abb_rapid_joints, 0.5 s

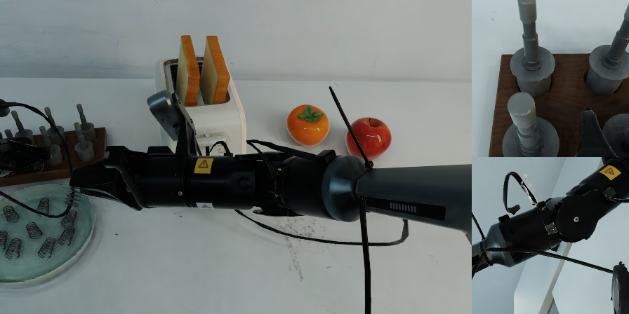R joints 42 122 -83 -61 -43 109, 337 190 175, 16 97 -17, 39 -22 -90, 14. L joints 11 117 -65 5 -13 -7, 521 387 48, 79 14 -60, 17 -99 0, 35. Camera 19 29 507, 73 -2 -68, -1 -100 2
T_ROB_R: MoveAbsJ [41.7,122.3,-83.2,-61.4,-43.1,109.2], vmax, fine, tool0;
T_ROB_R: g_MoveTo 13.6;
T_ROB_L: MoveAbsJ [11.1,117.0,-64.7,4.5,-12.9,-6.7], vmax, fine, tool0;
T_ROB_L: g_MoveTo 35.4;

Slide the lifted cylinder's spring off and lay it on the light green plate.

T_ROB_R: MoveAbsJ [41.7,122.3,-83.2,-61.4,-43.0,109.2], vmax, fine, tool0;
T_ROB_R: g_MoveTo 9.5;
T_ROB_L: MoveAbsJ [10.1,107.4,-54.5,3.4,-13.2,-5.7], vmax, fine, tool0;
T_ROB_L: g_MoveTo 34.7;
